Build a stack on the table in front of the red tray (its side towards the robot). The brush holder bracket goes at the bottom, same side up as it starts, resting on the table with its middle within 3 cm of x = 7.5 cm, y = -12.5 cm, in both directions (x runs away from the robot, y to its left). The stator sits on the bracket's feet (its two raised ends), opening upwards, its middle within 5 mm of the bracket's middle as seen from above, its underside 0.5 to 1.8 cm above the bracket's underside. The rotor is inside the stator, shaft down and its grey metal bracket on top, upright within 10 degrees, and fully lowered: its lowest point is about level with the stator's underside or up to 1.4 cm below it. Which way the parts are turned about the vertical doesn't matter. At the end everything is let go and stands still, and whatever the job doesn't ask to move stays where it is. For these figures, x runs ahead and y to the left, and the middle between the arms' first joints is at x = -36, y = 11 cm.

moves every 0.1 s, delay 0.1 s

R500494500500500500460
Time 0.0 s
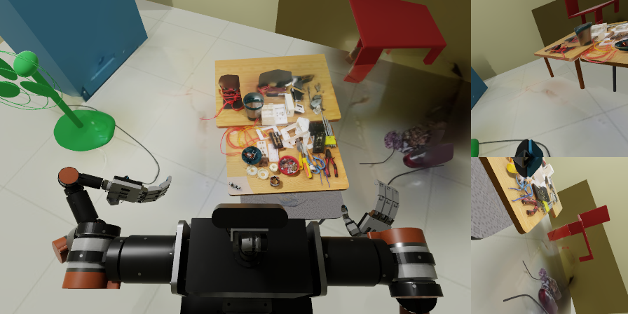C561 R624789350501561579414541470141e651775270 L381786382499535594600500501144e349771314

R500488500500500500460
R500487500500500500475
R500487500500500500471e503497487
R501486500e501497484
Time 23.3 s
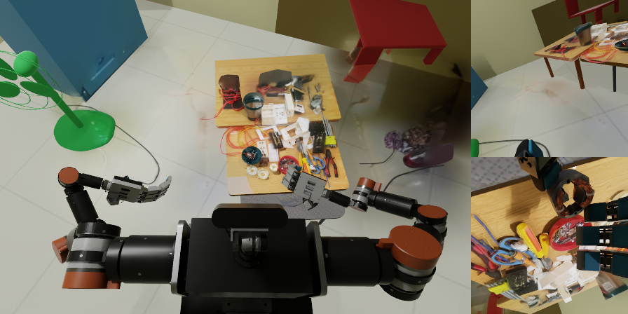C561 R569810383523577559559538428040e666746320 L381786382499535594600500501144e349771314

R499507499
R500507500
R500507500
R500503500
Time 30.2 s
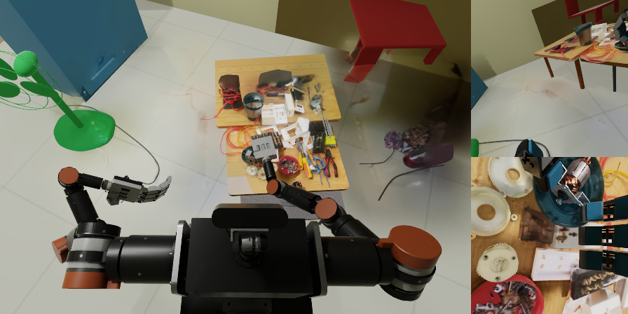C561 R518814426508600501459504409039e581754331 L381786382499535594600500501144e349771314

hold
hold
hold
R499502501500499499491
R498503502500499499491
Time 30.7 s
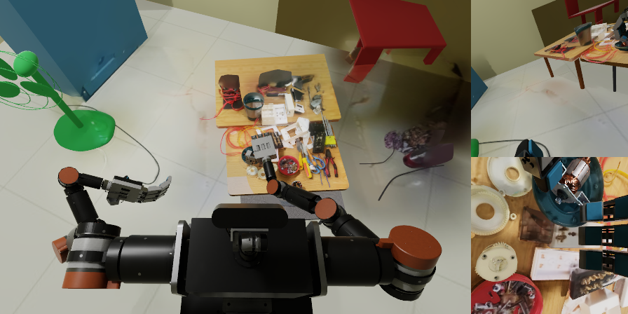C561 R518814427508600501459504409037e580754331 L381786382499535594600500501144e349771314

R499501502501500500487
R500500501501500500489
hold
hold
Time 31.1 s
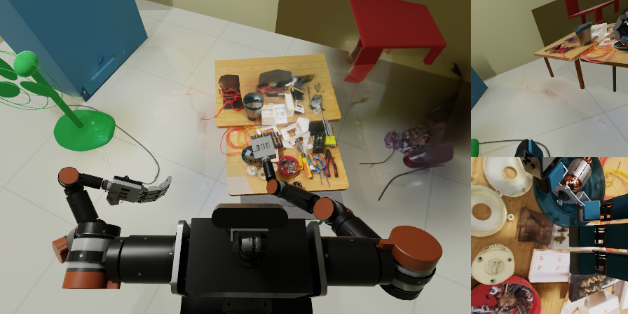C561 R518815427508600501459505409021e579753332 L381786382499535594600500501144e349771314

hold
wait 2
R500494500
R500488500
R500490500
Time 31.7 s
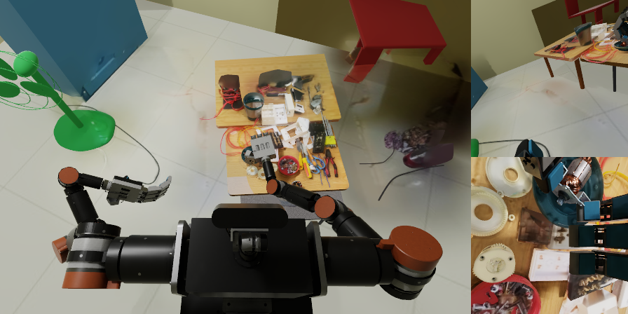C561 R518813427509600501459505409020e581752333 L381786382499535594600500501144e349771314

R500490500
R500487501
R500486501
R500486500e508499504
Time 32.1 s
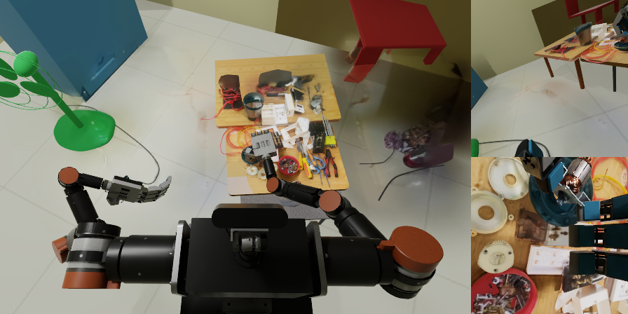C561 R518808427509600501459505409020e584749337 L381786382499535594600500501144e349771314

R500486500e507501502
R500488500
R500491501
R500491500
